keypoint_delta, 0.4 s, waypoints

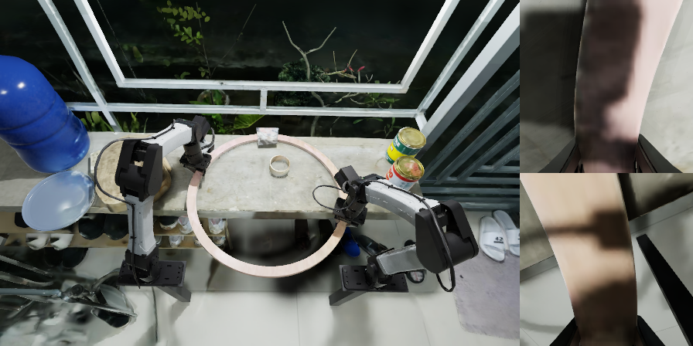R 309 902 375, -1 100 -2, 91 0 -41, 32. L -223 903 581, -1 100 -2, 95 0 -32, 33. Camera 931, 1 84 54, 100 -2 0

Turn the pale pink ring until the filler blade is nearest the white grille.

R501513498516500492487499506 L502511506484500503517500494
